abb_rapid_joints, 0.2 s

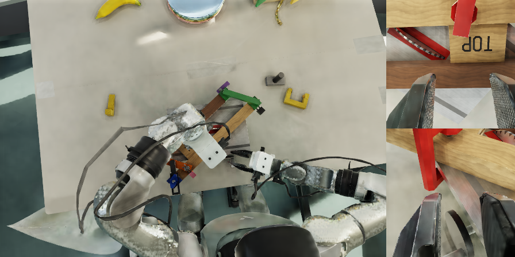R joints -52 -80 86 -38 55 -9 -2, 197 -15 96, 35 86 -37, 93 -38 0, 23. L joints -136 59 -126 -1 -41 -19 -69, 250 86 183, -6 -10 -99, -58 82 -5, 33. Camera 176 101 833, 16 -2 -99, -10 -99 0
T_ROB_R: MoveAbsJ [-51.5,-79.8,85.6,-38.0,55.1,-9.4,-1.9], vmax, fine, tool0;
T_ROB_R: g_MoveTo 23.1;
T_ROB_L: MoveAbsJ [-136.0,58.7,-125.9,-1.1,-41.3,-18.6,-68.9], vmax, fine, tool0;
T_ROB_L: g_MoveTo 33.0;

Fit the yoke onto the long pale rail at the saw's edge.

T_ROB_R: MoveAbsJ [-47.5,-84.4,85.7,-39.7,56.9,-13.1,-9.0], vmax, fine, tool0;
T_ROB_R: g_MoveTo 24.0;
T_ROB_L: MoveAbsJ [-133.0,62.7,-127.4,6.5,-44.1,-18.8,-69.8], vmax, fine, tool0;
T_ROB_L: g_MoveTo 34.4;
